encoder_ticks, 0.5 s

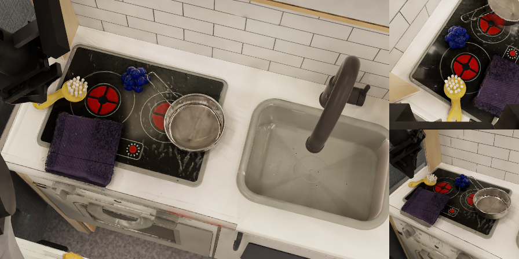R joints 31 125 104 -70 28 90, 377 177 122, 22 -42 -88, -86 -51 3, 41. Camera 84 -164 916, 34 10 -93, 27 -96 0
2400,3471,3226,1251,2371,3073,41

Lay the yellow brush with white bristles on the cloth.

2383,3484,3173,1326,2371,3060,41
